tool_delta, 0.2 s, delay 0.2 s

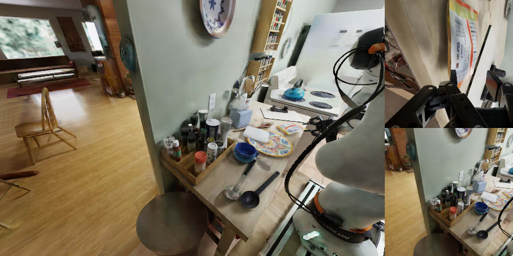R 766 498 738, -31 56 77, -24 -83 50, 42. Camera 568, 0 57 82, 100 0 0

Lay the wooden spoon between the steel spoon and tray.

R573592525555504513499
